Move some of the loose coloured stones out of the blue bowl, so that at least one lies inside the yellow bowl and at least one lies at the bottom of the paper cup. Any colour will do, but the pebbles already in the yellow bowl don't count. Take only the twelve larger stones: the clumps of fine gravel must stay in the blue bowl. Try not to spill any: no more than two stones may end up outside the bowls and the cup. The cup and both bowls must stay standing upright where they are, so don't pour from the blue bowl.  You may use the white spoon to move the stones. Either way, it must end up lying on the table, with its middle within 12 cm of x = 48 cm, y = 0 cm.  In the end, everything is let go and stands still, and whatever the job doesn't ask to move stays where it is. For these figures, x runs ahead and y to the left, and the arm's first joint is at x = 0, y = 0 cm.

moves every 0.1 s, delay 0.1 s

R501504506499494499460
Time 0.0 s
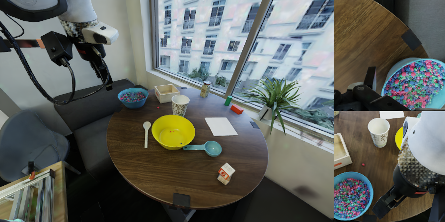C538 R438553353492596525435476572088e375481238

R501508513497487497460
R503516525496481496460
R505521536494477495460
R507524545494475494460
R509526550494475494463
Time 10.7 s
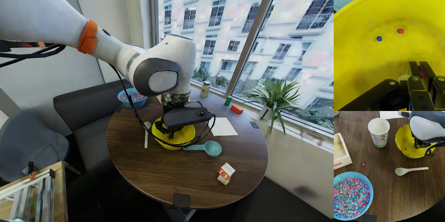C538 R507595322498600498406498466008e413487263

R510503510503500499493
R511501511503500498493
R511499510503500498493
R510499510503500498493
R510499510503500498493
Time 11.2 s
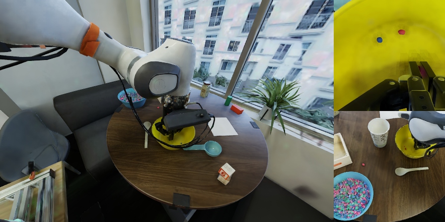C538 R507596322498600498406498466008e414487263

R509500509
R507500507
R505500505
R504499503
R502499502
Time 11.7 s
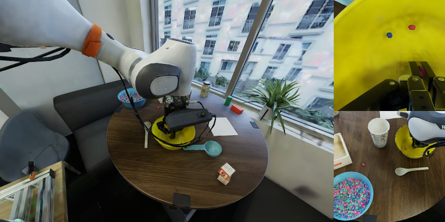C538 R509596324500600501406500466008e414487263

hold
hold
hold
R498499499
R498499499
R498499499
R498499499
R498499499
R498499499
R498499499
R498499499
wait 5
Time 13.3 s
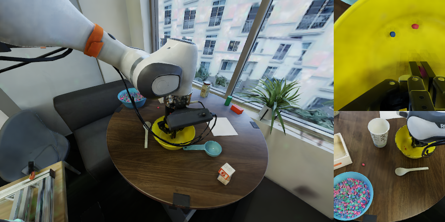C538 R510596324500600501406500466008e415488264

R500499500500500500514
R500499500500500500513
R500499500500500500512
hold
hold
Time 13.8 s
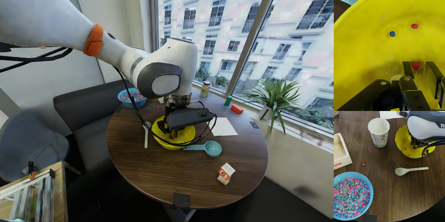C538 R510596324500600501406500466021e415487264

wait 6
R500488500
R500476500
R495457505500498500500
R490442510500497500500
R480448519500496500500
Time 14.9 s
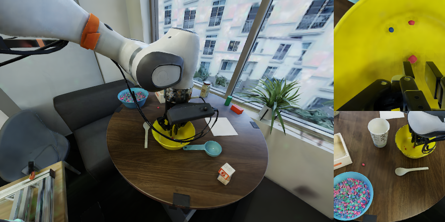C538 R509589325499600500406499465020e413487263

R473460526500495499500
R468475529500496499500
R466490531499496500500
R466498531
R465503531499498500500
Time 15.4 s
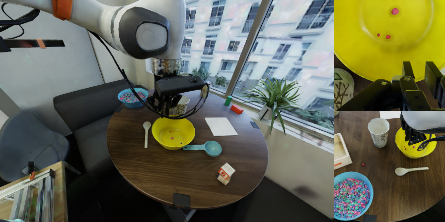C538 R499575335499600501409500458020e406484261

R465504531499498499500
R464504530499498499500
R464503529500498499500
R475502518
R475502518500499499500
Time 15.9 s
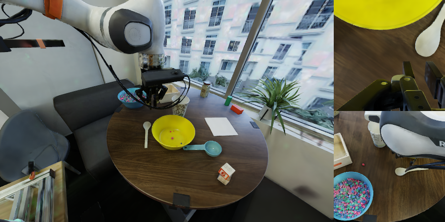C538 R485575348498600501412499453020e404484263

R474503520500499498500
R469503526500499499500
R475503520
R474503521500499498500
R474504523500499498500
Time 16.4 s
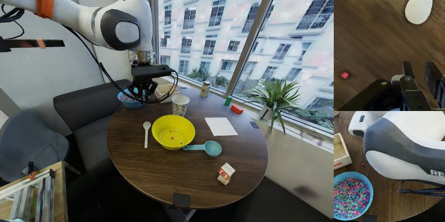C538 R475575357498600501414499449020e402484264

R471504527500499498500
R478504521
R478504523499499498500
R478504526499499498500
R475504531499499498500
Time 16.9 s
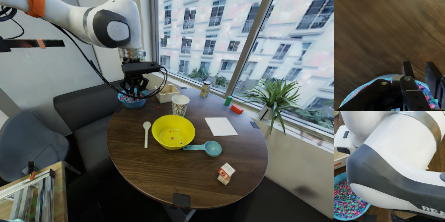C538 R464575365498600501416499445020e401484266

R483504526
R484505526499499498500
R488505524
R488505524499499498500
R489505523
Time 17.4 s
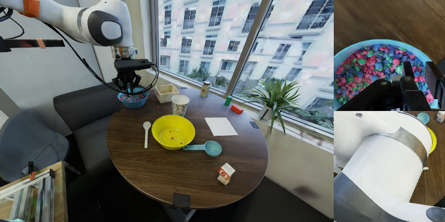C538 R453574374498600501419499442020e400484268

R491505520
R497505514
R500506512499501498500
R501506511498500498500
R501506511
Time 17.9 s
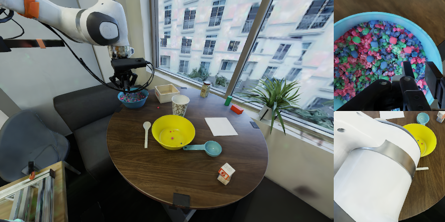C538 R448575378497600502420499440020e400485270

R499507512
R499507512499500497500
R499507511
R501506510
R503505509
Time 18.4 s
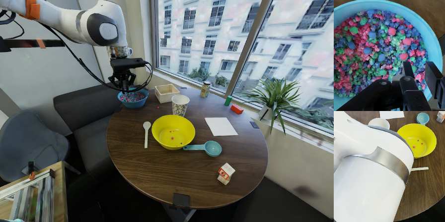C538 R446576381497600501421498438020e401486272

R505505508
R507505507
R507505506
R506505506
R504504505
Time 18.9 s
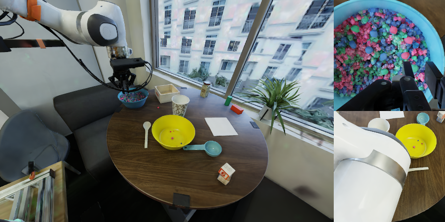C538 R446576381499600500421499439020e401486272

R502502504
R501500502
hold
hold
hold
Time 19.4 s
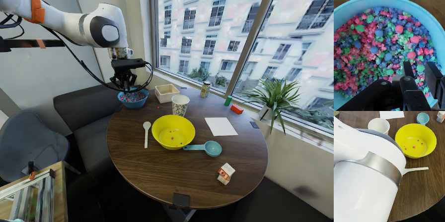C538 R447577383500600500420500440020e402487274

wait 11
R499501498
hold
hold
hold
hold
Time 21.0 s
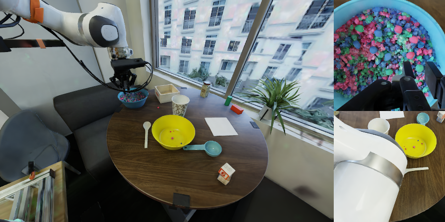C538 R447577382500600500420500440020e402487273

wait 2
R501511501500497501500
R502520500500495501500
R502524501500494501500
R503526502500494501500
R503523503500495500500
R503520504500495500500
R503517504500495500500
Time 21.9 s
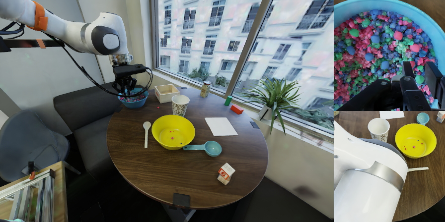C538 R447584381500600500423500436020e402487274

R503515504500495500500
R503514504500496500500
R503514504
R503514505
R504511505
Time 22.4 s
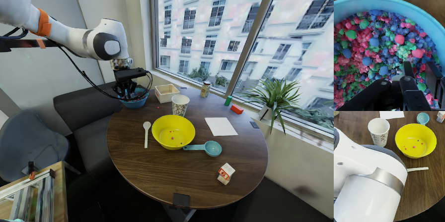C538 R447588381500600500425500434020e403487275

R504508505
R504506505500499500480
R504505505500499500480
R503505504500499500483
R503505504500499500492
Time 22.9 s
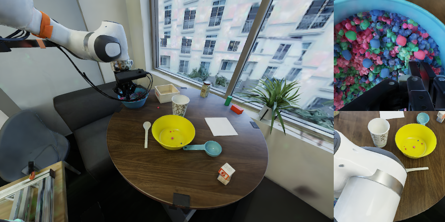C538 R447589382500600500425500433009e403487275

R503504504500499500492
R502503504500499500492
R502502503
R502501503
R501501502
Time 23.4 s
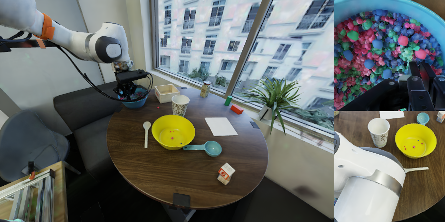C538 R447590382500600500426500433009e404488276

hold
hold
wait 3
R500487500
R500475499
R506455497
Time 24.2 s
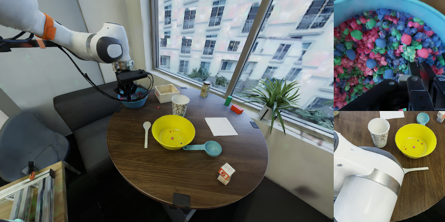C538 R448590383500600501426501432009e404488276

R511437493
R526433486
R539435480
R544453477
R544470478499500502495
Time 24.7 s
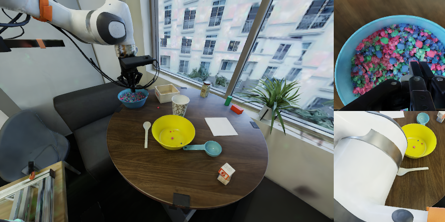C538 R458573382502600501426502432003e405488274

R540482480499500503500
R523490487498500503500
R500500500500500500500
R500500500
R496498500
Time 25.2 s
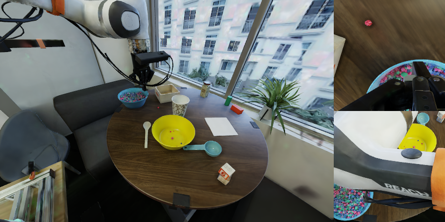C538 R472569377502600501426502433000e408488274

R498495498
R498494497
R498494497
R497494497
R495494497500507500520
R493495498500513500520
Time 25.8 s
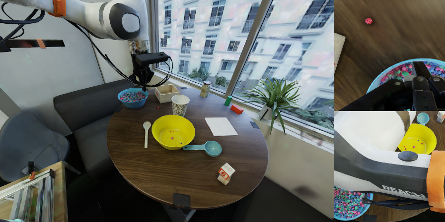C538 R472570377502600501426502433002e408489274

R489495499500519500518
R485496500500522500509
R482497501500524500500
R480498500500526500500
R478499499500527500500
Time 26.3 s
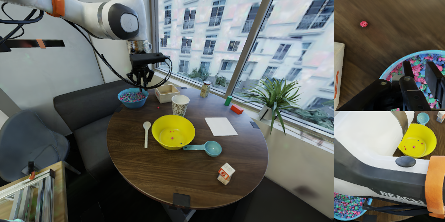C538 R470570378502600501413502450021e408489275

R476500498500527500500
R474501498500528500500
R473501498500529500500
R472501498501529500500
R472501497501529500500
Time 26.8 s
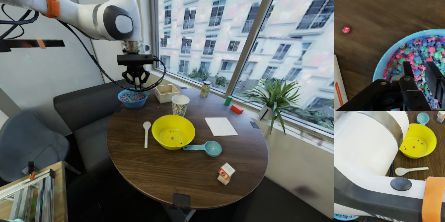C538 R464571381502600500402502480021e406488275

R472501497501530500500
R471501497501530500500
R471501497501530501500
R471501497500530501500
R472501497500530501500
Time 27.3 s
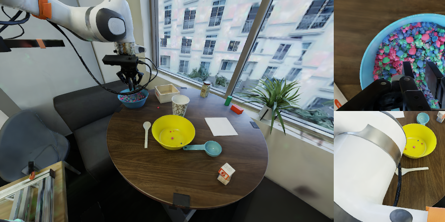C538 R456572383502600500401502514021e404488275

R472501498501530501500
R473502497501529501500
R475502497501528501500
R480500495501521501500
R482500495501520501500
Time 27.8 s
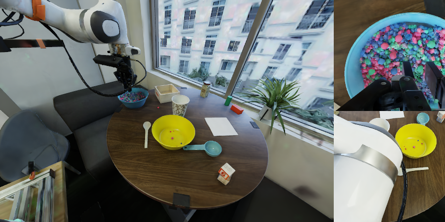C538 R449574384502600500411502546021e402487275

R483499494501519501500
R483499494501518501500
R483499495501520501500
R482500495501522501500
R485499494500517501500
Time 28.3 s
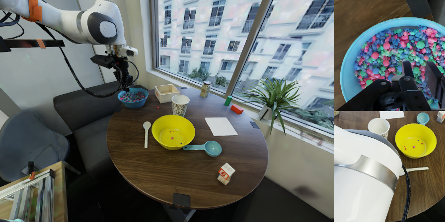C538 R446575385502600500423502564021e401487275

R486500494500518502500
R488501493501519502500
R489500493501516502500
R490500493501511502500
R490498493500506501500
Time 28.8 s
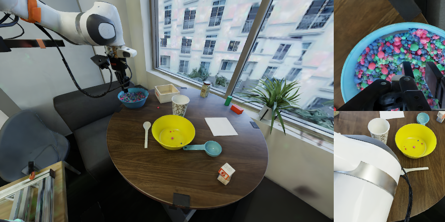C538 R444576385502600500436501577021e401487275

R490497493500504501500
R490497493500504501500
R491497493500503501500
R492497493
R494497495
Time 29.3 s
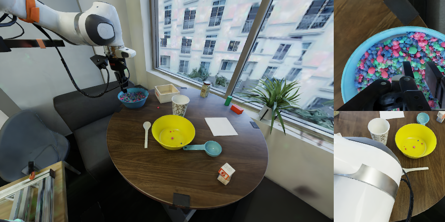C538 R443576384502600500439501579021e400486274

R496499496
R498500498
hold
hold
R501501502
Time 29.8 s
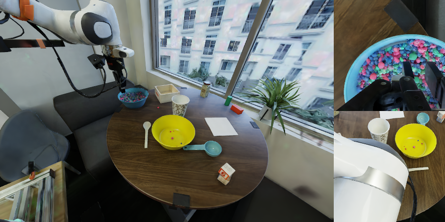C538 R441575383501600500439501580021e399486272

R501501502
R501500502
R501500502
R501500502
R501500502
R501500502
R501500502
R501500502
R501500502
R501500502
R501500502
R501500502
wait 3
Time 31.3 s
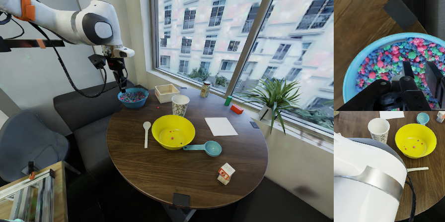C538 R442575383501600500440500580021e399486273

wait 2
R500510500
R501521502
R501520502
R501525503
R501524502
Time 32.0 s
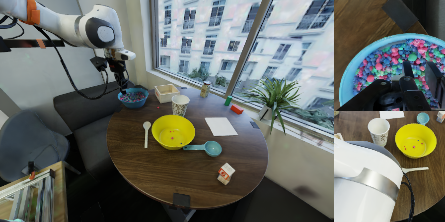C538 R442579384500600499439501580021e400487275

R501523501501500500500
R501518499
R501515499
R501513498
R501512497
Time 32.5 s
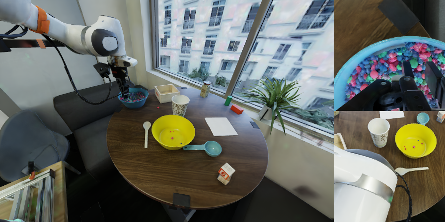C538 R442586385499600499439500580021e402488277

R501513497
R501511497
R501511497
R501511497
R501509497
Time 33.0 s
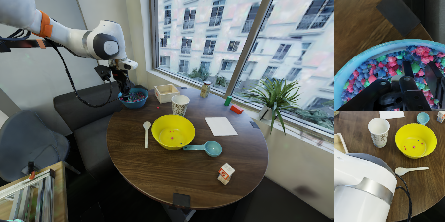C538 R442589385499600499439500580021e402489278

R501508497
R501507497
R501507497501500499480
R501506496501500499480
R501505496500500499482
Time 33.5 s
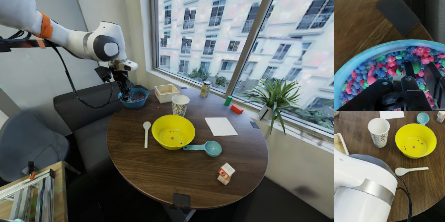C538 R442590386499600500439499580014e402489278

R500505495500500499490
R500504495500500499490
R500503495500500499490
R500502495
R500502495
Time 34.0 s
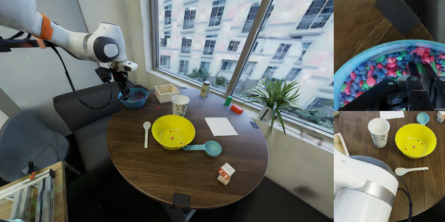C538 R442590386499600501439499580010e402488278

R500502495
R500502495
R500502495
R500502495
R500502495
R500502495
R500502495
R500502495
R500502495
R500502495
R500488495
R501475495
R508453492
R516433489
R527433486
R535441484
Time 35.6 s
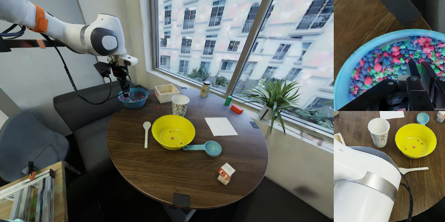C538 R445581385501600501440499580010e401487276

R538455484
R528472488
R529482489498499502490
R531487489498499503490
R538489488498499503490
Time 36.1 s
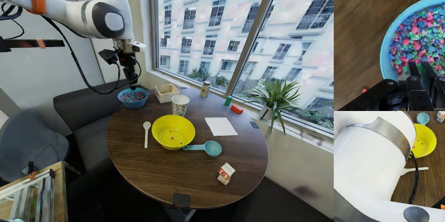C538 R458569379502600501440500580010e402486273

R533491491499499503490
R535491492
R535492492
R539491491
R532491493
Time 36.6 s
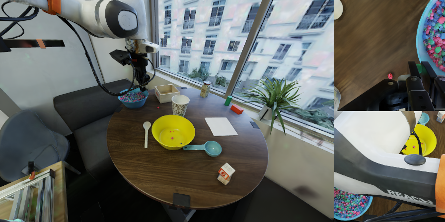C538 R473568374502600501440501580010e406488273

R534491492
R535491492
R540491491
R533491493
R534492493
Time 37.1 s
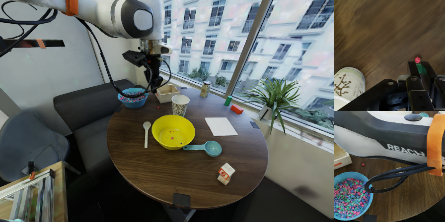C538 R488568370502600501440501580010e412490275

R536492493
R540491492
R533491494
R534492494
R533492495
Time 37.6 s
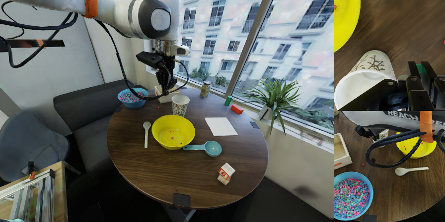C538 R502567365502600500440501580010e418494277

R531492496
R529492496
R523492498
R518492499
R514492500
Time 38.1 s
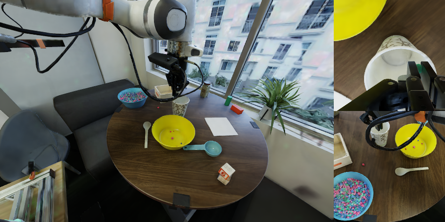C538 R513567362502600500440501580010e424498280

R511492500
R509492500
R509492500
R508492499
R508492499
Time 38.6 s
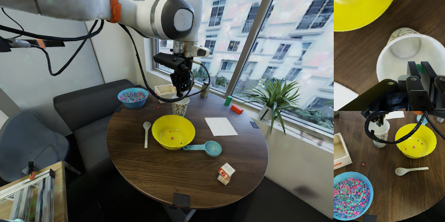C538 R518567361502600500440501580010e427500281

R505493500
R503493501
R500493501
R499493501
R498493501
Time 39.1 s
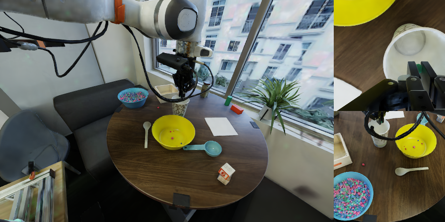C538 R520567361502600500440501580010e428502282

R498493501
R499493501
R500496500
hold
hold
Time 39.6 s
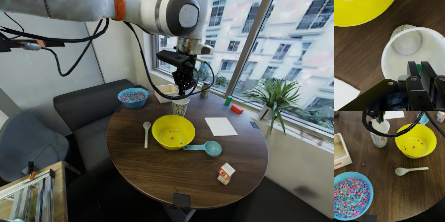C538 R519565361500600500439500579010e429503282

hold
hold
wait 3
R498508502
R497518503
R497527504
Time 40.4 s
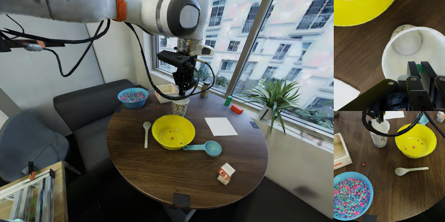C538 R519566361499600500439499579010e429503282

R498532504
R498532505
R498527504
R497520503
R497516503
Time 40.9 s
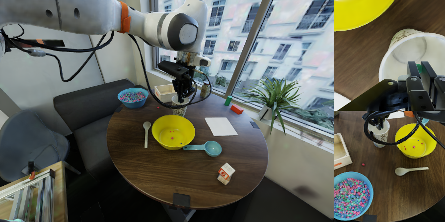C538 R519575361498600499439499579010e430504283

R497513503
R497512502
R497512502
R497512502
R498511502
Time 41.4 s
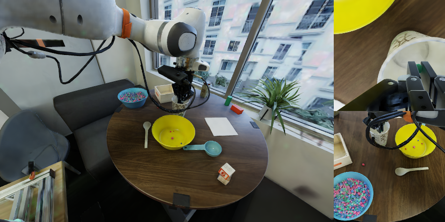C538 R519580361498600499439499579010e430504283

R498508502
R498506502
R498504502
R498503503
R498503502
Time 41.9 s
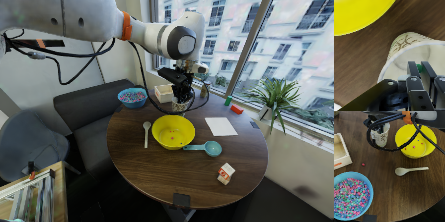C538 R519581361498600499439499579010e430504283

R498503502
R497502502
R497501500
R497498499
R497497498
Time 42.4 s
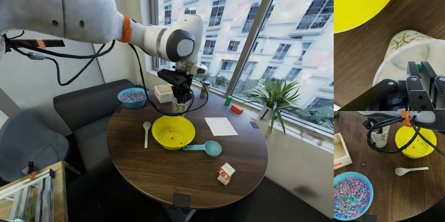C538 R519583362499600500439499579010e430504283

R498496498
R499498499
hold
hold
hold
